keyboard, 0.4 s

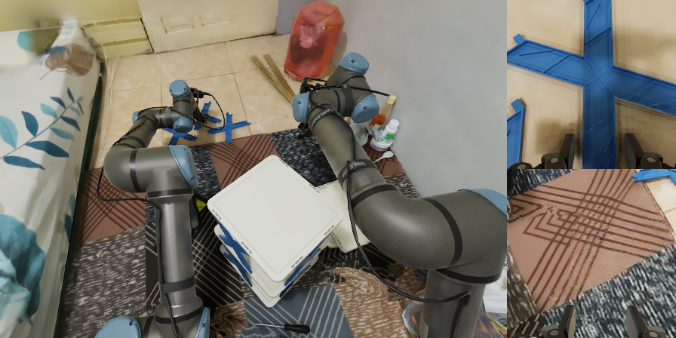R 175 713 681, -37 93 6, 17 0 99, 48. L -273 936 951, 6 93 36, 99 0 -17, 48. Camera 943, 0 81 58, 100 0 0

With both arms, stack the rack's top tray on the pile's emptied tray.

R> d19 r43 s66 k1 q8 l7 L> d5 r66 s33 k3 e2 l4
